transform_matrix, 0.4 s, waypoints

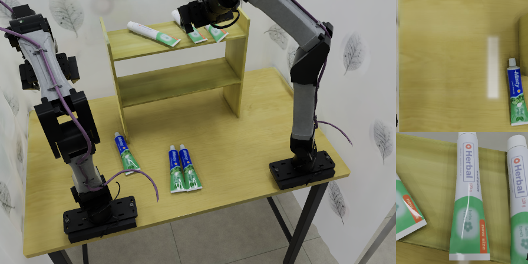R 287 -57 428, 72 15 -68, 23 -97 2, 89. L 273 354 312, 43 -1 -90, 1 -100 2, 90. Camera -598 202 939, 67 -19 -72, -28 -96 0
right matrix: 0.656 0.226 0.720 0.287 0.168 -0.974 0.153 -0.057 0.736 0.021 -0.677 0.428; gripper: 0.089
left matrix: 0.901 0.013 0.435 0.273 0.020 -1.000 -0.010 0.354 0.434 0.017 -0.901 0.312; gripper: 0.090

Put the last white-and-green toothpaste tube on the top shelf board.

right matrix: 0.640 0.205 0.741 0.281 0.143 -0.979 0.147 -0.068 0.755 0.012 -0.655 0.440
left matrix: 0.900 0.013 0.435 0.273 0.019 -1.000 -0.010 0.354 0.435 0.017 -0.900 0.312
